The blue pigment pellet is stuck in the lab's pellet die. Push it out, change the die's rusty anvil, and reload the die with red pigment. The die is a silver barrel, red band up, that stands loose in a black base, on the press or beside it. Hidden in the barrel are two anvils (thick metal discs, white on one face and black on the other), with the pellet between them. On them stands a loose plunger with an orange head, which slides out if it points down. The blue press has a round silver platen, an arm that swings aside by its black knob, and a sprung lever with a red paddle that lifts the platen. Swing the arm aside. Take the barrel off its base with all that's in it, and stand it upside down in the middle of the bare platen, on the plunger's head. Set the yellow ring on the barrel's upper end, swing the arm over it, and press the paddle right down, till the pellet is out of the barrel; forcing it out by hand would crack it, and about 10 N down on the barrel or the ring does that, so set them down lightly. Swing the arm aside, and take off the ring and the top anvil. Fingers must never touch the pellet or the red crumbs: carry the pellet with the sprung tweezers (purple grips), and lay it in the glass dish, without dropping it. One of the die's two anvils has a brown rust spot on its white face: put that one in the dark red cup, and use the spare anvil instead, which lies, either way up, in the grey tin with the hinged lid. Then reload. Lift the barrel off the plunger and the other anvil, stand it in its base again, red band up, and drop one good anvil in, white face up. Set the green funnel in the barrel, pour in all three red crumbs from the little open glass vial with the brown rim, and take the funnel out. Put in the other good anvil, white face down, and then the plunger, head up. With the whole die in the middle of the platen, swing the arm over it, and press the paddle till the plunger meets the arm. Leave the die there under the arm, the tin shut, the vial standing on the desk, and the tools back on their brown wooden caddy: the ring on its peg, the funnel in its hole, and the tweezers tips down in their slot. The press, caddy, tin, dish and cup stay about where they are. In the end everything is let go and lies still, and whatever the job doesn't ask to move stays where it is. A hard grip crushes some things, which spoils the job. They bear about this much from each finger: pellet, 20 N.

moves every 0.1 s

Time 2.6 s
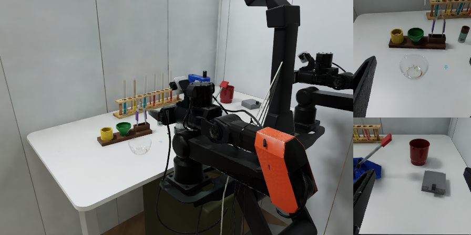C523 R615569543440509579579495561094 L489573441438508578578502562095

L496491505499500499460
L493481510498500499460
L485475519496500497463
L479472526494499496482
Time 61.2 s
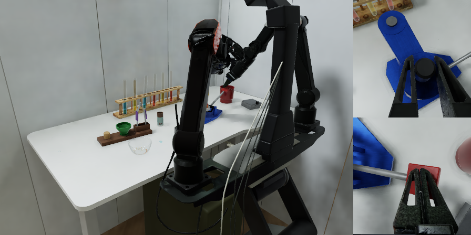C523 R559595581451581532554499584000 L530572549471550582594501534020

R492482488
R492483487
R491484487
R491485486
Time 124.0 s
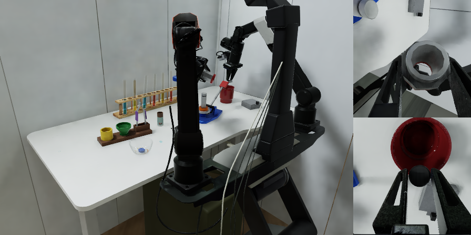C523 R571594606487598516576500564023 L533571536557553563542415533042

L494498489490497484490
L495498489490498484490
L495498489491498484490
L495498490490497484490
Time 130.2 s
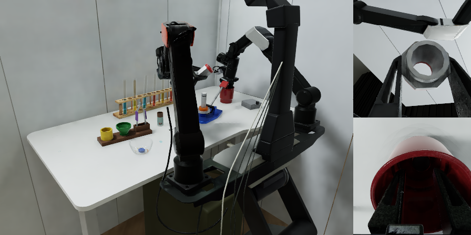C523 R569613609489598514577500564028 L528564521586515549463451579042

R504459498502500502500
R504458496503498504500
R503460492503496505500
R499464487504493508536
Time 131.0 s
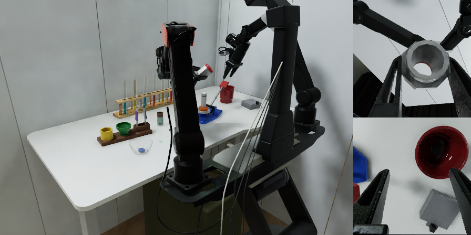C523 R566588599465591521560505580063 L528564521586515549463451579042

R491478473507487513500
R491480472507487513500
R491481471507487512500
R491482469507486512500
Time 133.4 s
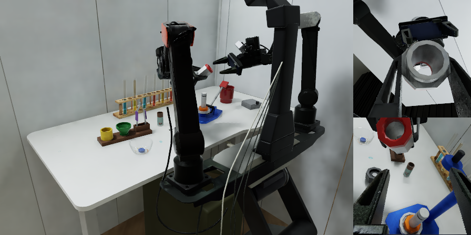C523 R541560531405513472469460586063 L528564521586515549463451579042

R496496484503493506500
R497498486503494505500
R498500490502496503500
R499499492501496502500
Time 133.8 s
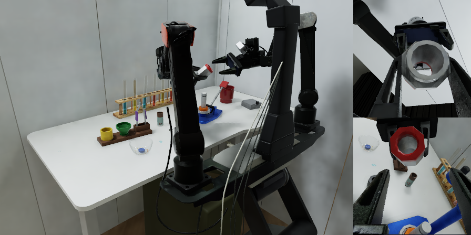C523 R540559526406508466466456583063 L528564521586515549463451579042

R499499492502496502500
R499498492502497503500
R499498492502497503500
R499499492502496503500
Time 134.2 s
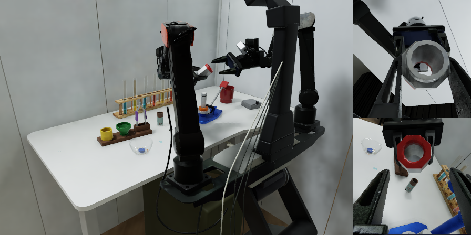C523 R539558523407506463465452580063 L528564521586515549463451579042

R499500494501497502500
R500501497
hold
hold
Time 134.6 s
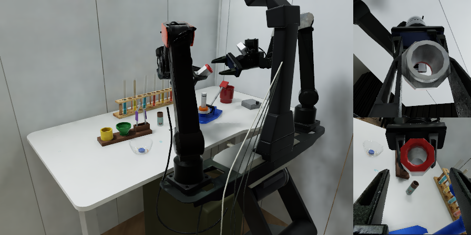C523 R539558522408505461464451579063 L528564521586515549463451579042

hold
R495500498
R489500496
R485502494
R484502494
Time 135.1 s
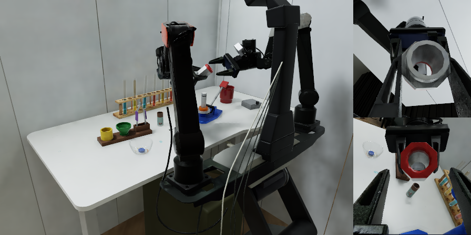C523 R535559521408505461464451579063 L528564521586515549463451579042

R486502494
R491501497
R493500498
R493500498499501501500
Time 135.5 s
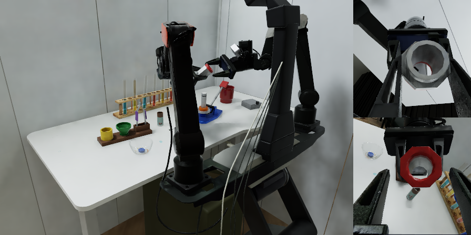C523 R532559519408505461464451579063 L528564521586515549463451579042

R492500497
R492502497
R494500498
R495500499
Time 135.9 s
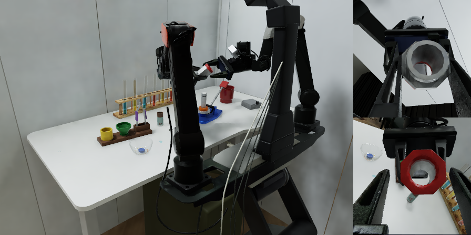C523 R529560518408504461464451580063 L528564521586515549463451579042

R495500499
R496500500
R498499500
R499499500500500500466
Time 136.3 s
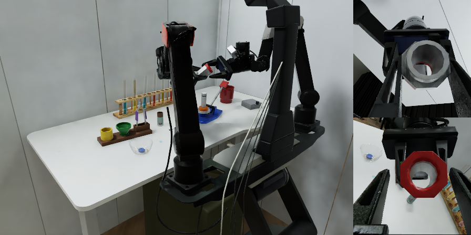C523 R529560518408504461464451579057 L528564521586515549463451579042

R499499500500500500466
R499498501500500500480
R500499500500500500489
R500499500500500500489
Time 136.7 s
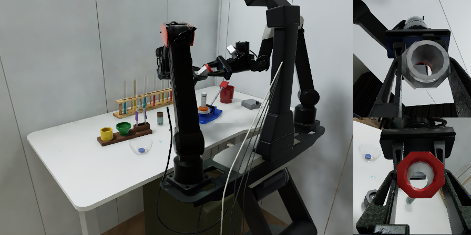C523 R528560518408504461464451580042 L528564520586515549463452579042

R500500500500500500489
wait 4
L500500500500500500522
L500500500500500500523
L500500500500500500515
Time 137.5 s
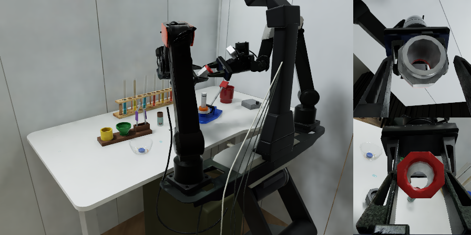C523 R528561518408505461464452580042 L528564520586515549463451579062

R500498500
R500498500
hold
hold
L494500497
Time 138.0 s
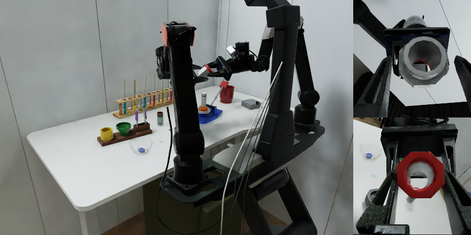C523 R528561518408505461464452580042 L528564520586515549464451579063

L488499494
L484498493
L485496493
L487496494
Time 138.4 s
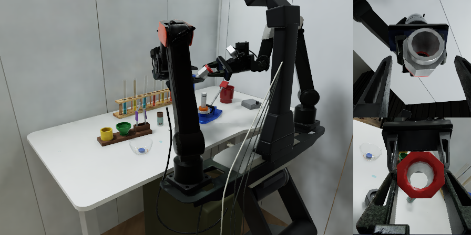C523 R528561518408505461464452580042 L524564517586515548464452580063

L489496495
L492497497
L493497498
L493497497
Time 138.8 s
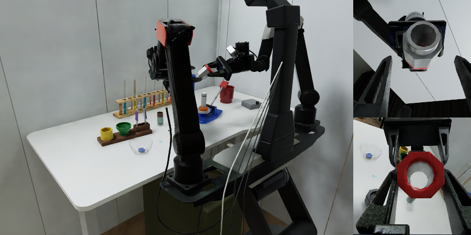C523 R528561518408505461464452580042 L521563516586515549464452580063

L492497496
L492497497
L495498498
L498499500
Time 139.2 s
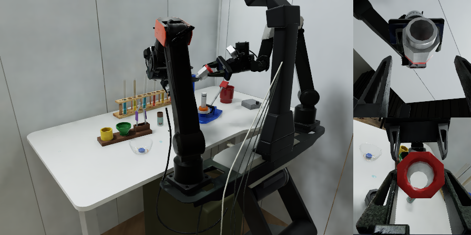C523 R528561518408505461464452580042 L519563515586515549463452579063

hold
hold
R501498500 L496504499501500504514
R501497500500500501490 L492507498503499508514
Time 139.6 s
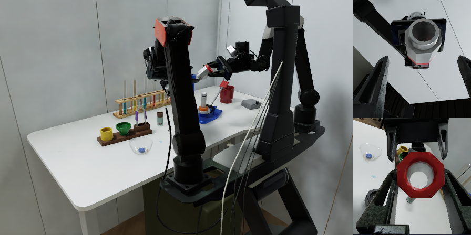C523 R528560518408504461464451580042 L518563514586517549466448578073

L486512497504497511508
L482517495505497514500
L480518494505498515500
L479517494506499516500
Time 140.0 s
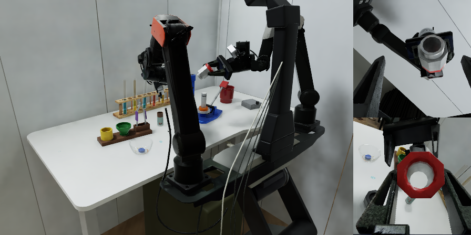C523 R528560518408504461465451580042 L512569512580530553477434572077

R494508498499501495490 L478516494506500517500
R488516495498502491490 L477517494505500517500
R482522491497503487490 L478516495505500516500
R479527489496504485490 L478515494505501516500
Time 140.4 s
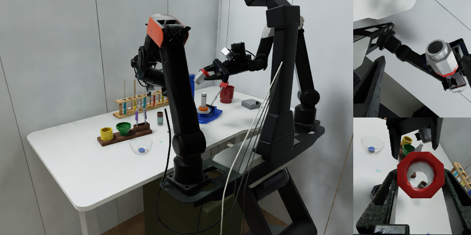C523 R524566516408516465462459583042 L504576510571544555497424564077

R485519491497502490490 L486510496502501510500
R485519491497501489490 L485509496502501509500
R481525491497504485490 L482512495505502514500
R484518492498503490490 L485510496503501510500
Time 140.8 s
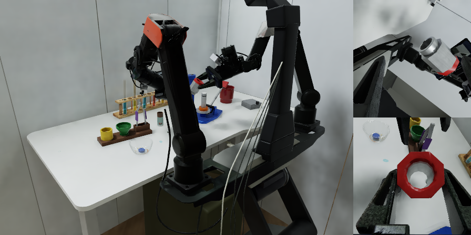C523 R518575513410530468459470586042 L498579508565552556512420559077

R484520489498502489490 L486509496502502510500
R481525490497504486490 L483512494503503513500
R485517491498502490490 L485509496503501509500
R485521491498502489490 L484509495503502510500
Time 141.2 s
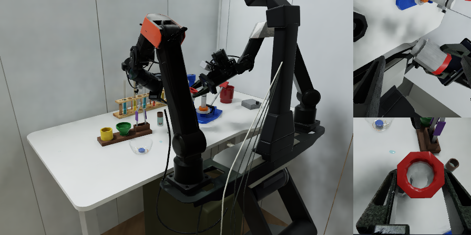C523 R513583510414542470459478588042 L494582507559557556525420555077

R482526491497504486490 L481512494504504514500
R485519491498502490490 L486509496502502509500
R486523490498503488490 L486510495502502510500
R484527491497505485490 L482513493503505514500
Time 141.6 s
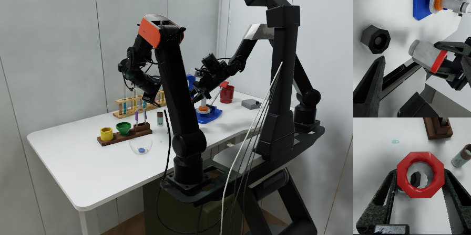C523 R508592507421556473461489591042 L488586505552564557542423548077

R486518492498503491490 L486509494502503510500
R490521493498502491490 L484509494501502510500
R491525495498503489490 L480512493503505515500
R492522496499502492490 L476513492504506516500
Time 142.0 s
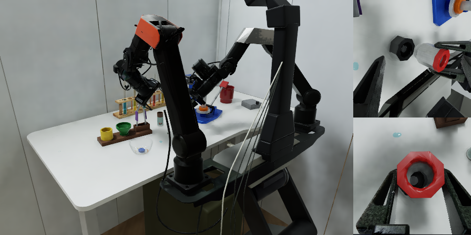C523 R503601504430567475465498593042 L480590502542571557562432539077

R496518497500501496490 L476514492503506516500
R499510499 L475515492502505516500
R498502500 L475514492503506516500
L475514491503506517500
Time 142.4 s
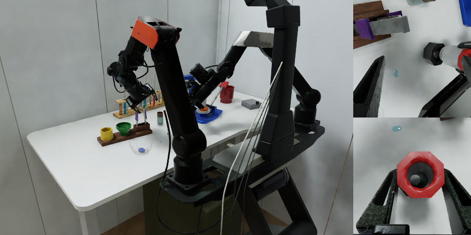C523 R503605504432569475465499594042 L470594500529577557581448528077

L475514491502506517500
L475513491501506516500
L474513492501506516500
L473514493501506517500
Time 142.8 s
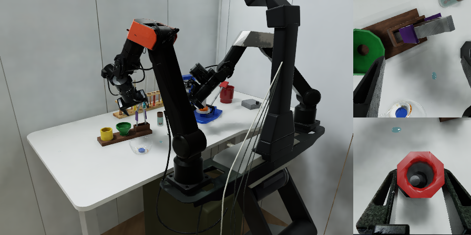C523 R503605504432569475465499594042 L460598497515580558594470517077

L475515493500506516500
L484511494500503509500
L487509495500502507500
L486509496499503508500
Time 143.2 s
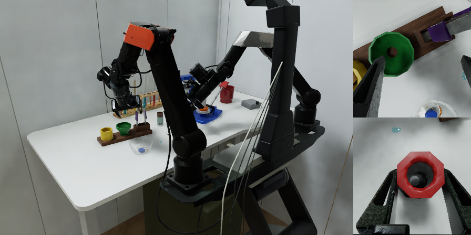C523 R503605504432569475465499594042 L453602496506581558598485511077

L486509496499503508500
L489508497500502506500
L493506498500501504500
L494506497499501503500
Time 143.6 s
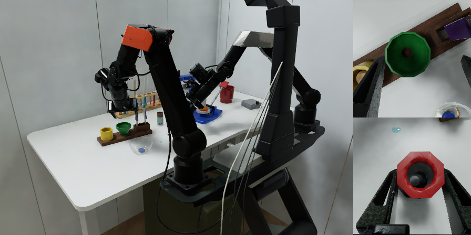C523 R503605504432569475465499594042 L449603495501581558599493508077

L493505498499502504500
L492506498499501504500
L492505498499501504500
L493505498499501504500
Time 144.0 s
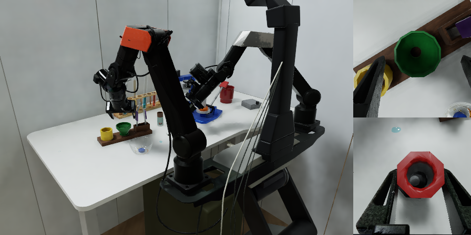C523 R503605504432569475465499594042 L446604495497582557600500505077

L496504498
L499503498
L500503498
L500502499
L500502499
L500502499
hold
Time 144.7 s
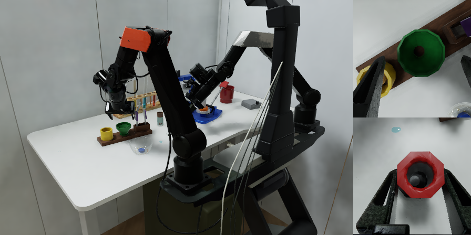C523 R503605504432569475465499594042 L446605495496582557600501505077

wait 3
R500501499
R500502497
R501503496
R502503495
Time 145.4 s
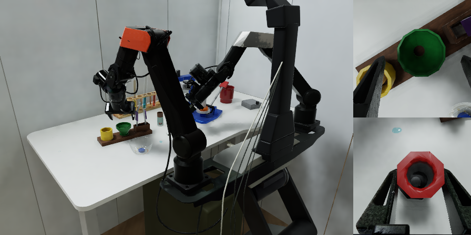C523 R502605503431568475465499594042 L446605494496582557600501505077

R502503497
R501502498
hold
hold
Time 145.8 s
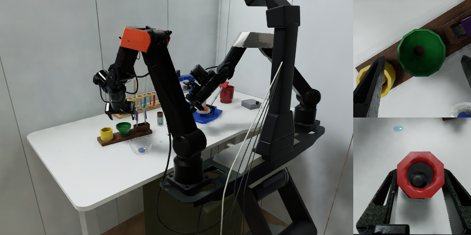C523 R503606502432569475465499594042 L446605494496582557600501505077

hold
R501502499
R501503499
R501506501
R501508502500501499490
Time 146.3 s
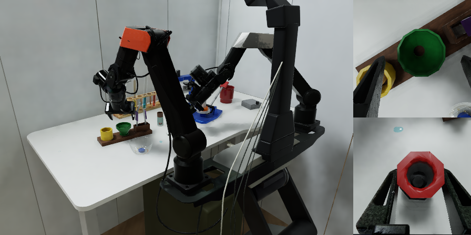C523 R503607502431568475465499594042 L446605494496582557600501505077

R501506502
R500506501
R500506501
R500507501
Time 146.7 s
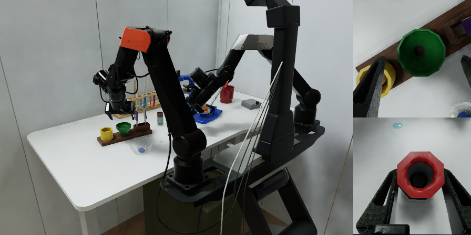C523 R503609502432569476466499594042 L446605494496582557600501505077

R501506501
R501504501
R500502501
R500500501
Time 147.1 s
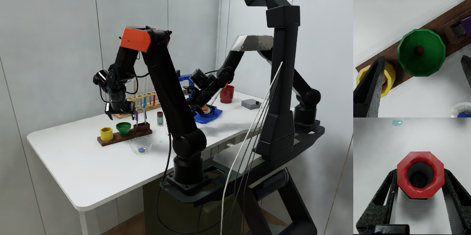C523 R503610502432569476466499594042 L446605494496582557600501505077

hold
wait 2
R500500501500500500523
R500500501500500500523
R500500500500499500515
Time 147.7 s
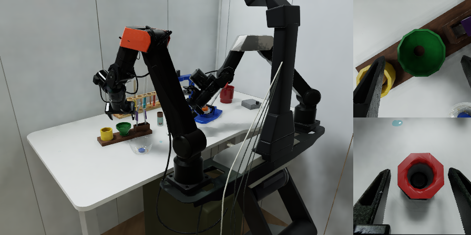C523 R503610502432569476466499594062 L446605494496582557600501505077

hold
hold
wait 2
R506495502
R511489503
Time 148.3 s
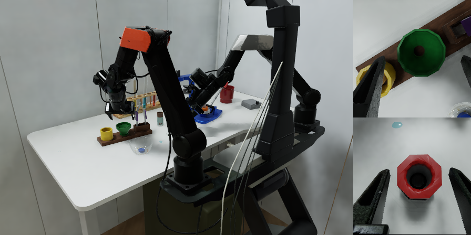C523 R503608503431568475466499594063 L446605494496582557600501505077

R516479508500502499500
R520474512500503498500
R523471523501508497475
R524472532501512495475
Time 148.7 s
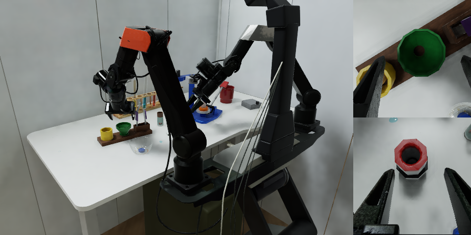C523 R511599509432571480472500596046 L446605494496582557600501505077

R522477534501512495486
R518481533501511496500
R517486531500511496500
R517487532500512496500
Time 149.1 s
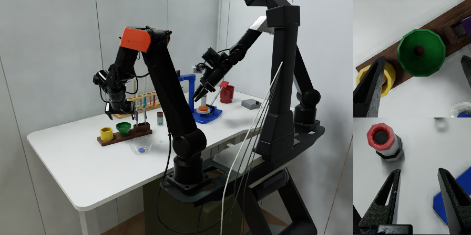C523 R518592521435575491488501599039 L446605494496582557600501505077

R518488533501512496500
R518488533501511496500
R517490532501511496500
R515491529501510497500
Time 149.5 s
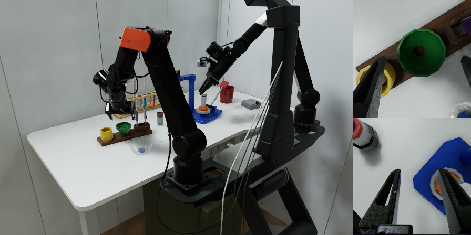C523 R525588534439579501502500600039 L446605494496582557600501505077

R513493524500508497500
R511494520500507497500
R507496514500505499500
R506497511500504499500
